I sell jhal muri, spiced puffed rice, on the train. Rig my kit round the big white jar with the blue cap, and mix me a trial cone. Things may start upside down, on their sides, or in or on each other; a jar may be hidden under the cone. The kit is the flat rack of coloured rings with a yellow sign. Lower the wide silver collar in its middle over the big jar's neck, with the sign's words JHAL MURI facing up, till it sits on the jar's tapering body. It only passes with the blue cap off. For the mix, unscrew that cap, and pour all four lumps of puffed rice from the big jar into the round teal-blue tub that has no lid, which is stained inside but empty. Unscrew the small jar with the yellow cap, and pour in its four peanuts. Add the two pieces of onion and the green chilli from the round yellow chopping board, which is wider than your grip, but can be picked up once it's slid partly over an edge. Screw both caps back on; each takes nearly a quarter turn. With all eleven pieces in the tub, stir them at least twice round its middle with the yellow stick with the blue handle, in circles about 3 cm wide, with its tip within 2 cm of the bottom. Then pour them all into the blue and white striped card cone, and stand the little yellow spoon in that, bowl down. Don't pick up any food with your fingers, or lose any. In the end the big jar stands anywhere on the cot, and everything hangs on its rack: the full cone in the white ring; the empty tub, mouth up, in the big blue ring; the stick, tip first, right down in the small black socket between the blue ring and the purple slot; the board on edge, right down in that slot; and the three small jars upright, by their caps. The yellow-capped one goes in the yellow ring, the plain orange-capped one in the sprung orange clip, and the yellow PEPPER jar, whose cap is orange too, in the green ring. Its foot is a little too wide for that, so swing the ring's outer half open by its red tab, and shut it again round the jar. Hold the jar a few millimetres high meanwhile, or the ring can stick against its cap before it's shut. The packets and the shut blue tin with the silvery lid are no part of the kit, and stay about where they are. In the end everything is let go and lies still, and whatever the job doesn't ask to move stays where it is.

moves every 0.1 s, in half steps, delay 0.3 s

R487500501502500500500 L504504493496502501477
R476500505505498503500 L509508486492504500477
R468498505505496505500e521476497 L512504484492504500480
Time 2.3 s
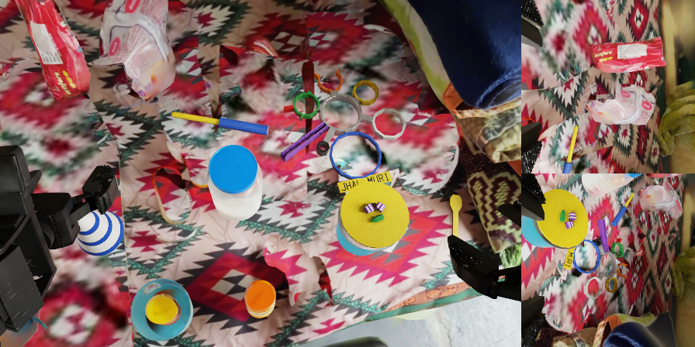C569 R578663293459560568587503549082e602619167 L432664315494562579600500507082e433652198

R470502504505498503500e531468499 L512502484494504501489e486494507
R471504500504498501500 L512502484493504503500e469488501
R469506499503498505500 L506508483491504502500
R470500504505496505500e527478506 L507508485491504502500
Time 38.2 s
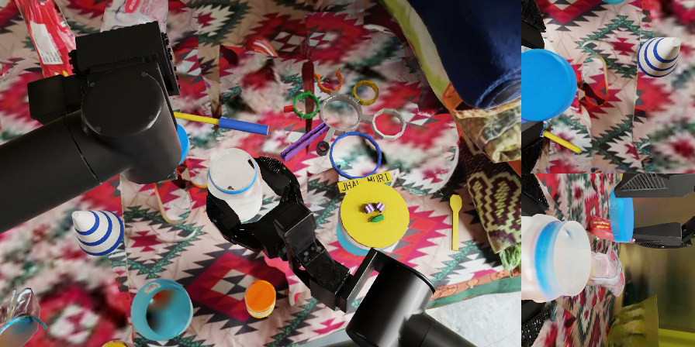C569 R489682320439520576578499563074e596651221 L465669323500600500476500597077e421600261

R495466505508500502490 L481506504500492500490
R493466503510498500490 L479508503500492500490
R492464500510498500490 L472510506500490500490
R490462500510498500490 L472510506498490500490
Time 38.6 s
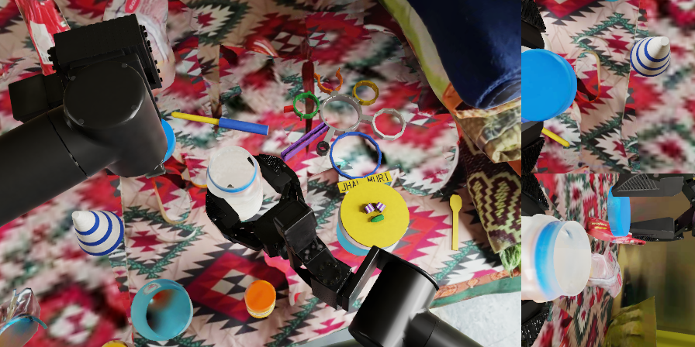C569 R489680320438520576578498563074e597651221 L460669324500600500470500595077e420600260

R490462500510496500490 L472510504498490498490
R490462500510496500490 L472510504500490498490
R491466502508498500490 L479508503500490500490
R488470499510496500490 L483514502498492500490
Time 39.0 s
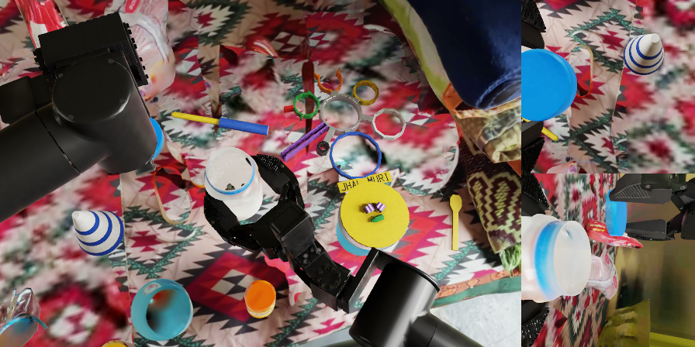C569 R488677318437518576576494565074e598650221 L455670326500600500464500593077e419600259

R488474497513496499490 L483520504498494500490
R487476495513494497490 L485526503498494498490
R487476493513494497490 L485526503500492498490
R487476495513494497490 L483526502500492500490
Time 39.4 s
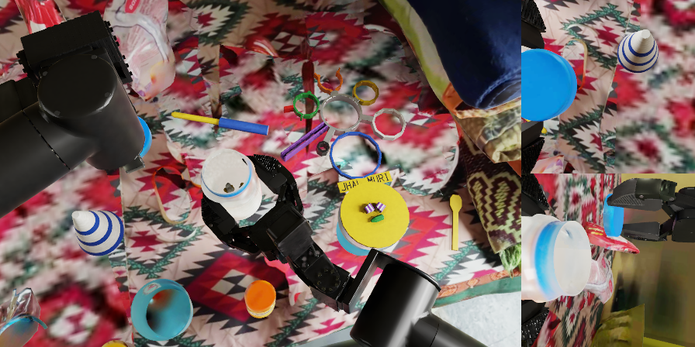C569 R487676317436517575574488566074e599650222 L450672327499600500459500591077e418601258

R487476495513494499490 L481526502498492500490
R488476497510496500490 L485520501
R490478498511496498490 L492522500498496498490
R488478497513496499490 L494526501
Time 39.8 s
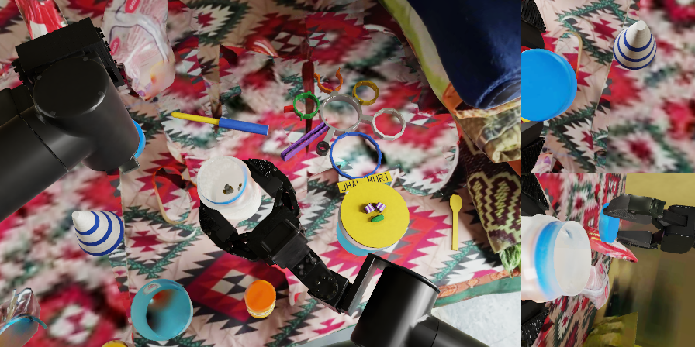C569 R485676315434516573571482568074e600650223 L446676328500600500455500589077e418604257

R488478497513496497490 L492530500500496500490
R487478495513496499490 L492530500500496500490
R487478495513494499490 L494530501498496498490
R487478495513494499490 L494530501498494498490e512528494
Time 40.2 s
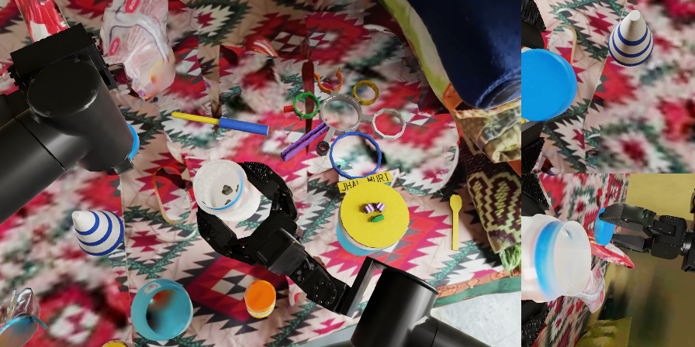C569 R484676313432515572568476569074e600649224 L443680328500600500452500588077e418606256

R487478495513496497490 L494530501e513530495
R488478497510496500490 L500526498
R490478498508496500490 L498524500498496500490
R490478498511496498490 L495526503
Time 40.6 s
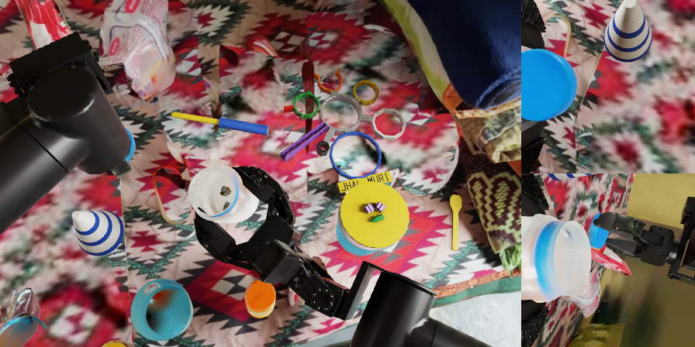C569 R482676311430513570564468570074e601649225 L440686329500600500449500586077e420610255

R487478495513494499490 L493530503500496500490
R485478495513494499490 L492530500
R487480495513494497490 L494530501498496498490
R487478495513494499490 L494532501498494498490
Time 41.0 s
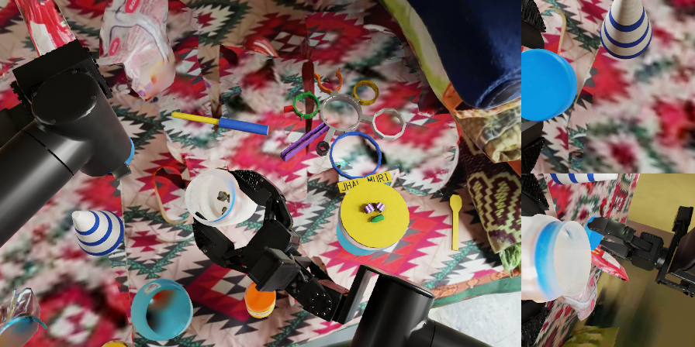C569 R481677309428513568561464571074e601649226 L438691330499600500447499584077e421613255

R487480495513496499490 L496532501
R488480497510496500490 L500524498
R488478497508496500490 L498522498500496498490e512520494
R489478495511496498490 L496526501e515522495
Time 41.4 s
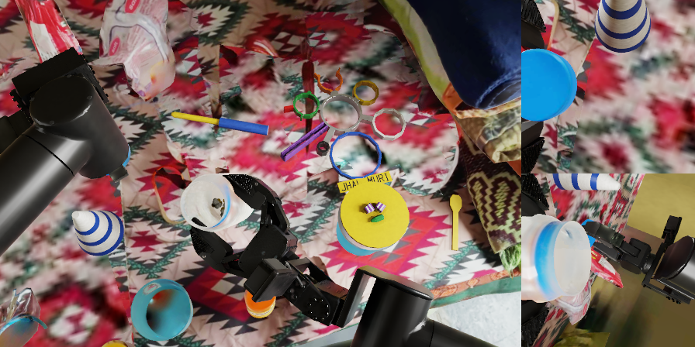C569 R479677307426512567557457570074e602648227 L435696330499600500444500583077e423615255

R487478493513494499490 L494532499498496498490
R485478493513494499490 L494532501498494500490
R487478495513494497490 L493530503
R485478495511494496490 L498530500498496498490
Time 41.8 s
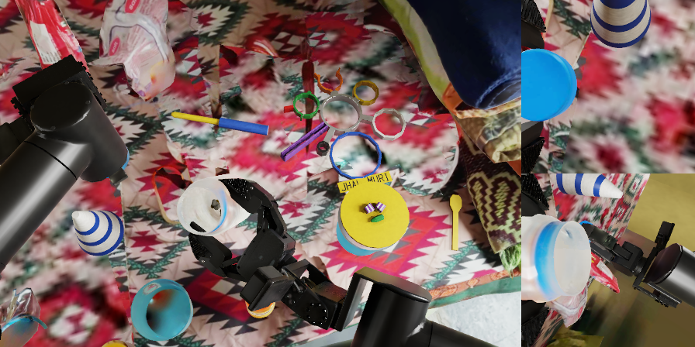C569 R478677305425511565553452570074e602648228 L433701331500600500442500582077e425618254

R487478495511496498490e496502501 L494530499
R488476497510496502490e494502499 L498524500500496498490
R484480490513494499490 L504514499e513514497
R481482485518492494490 L509506498
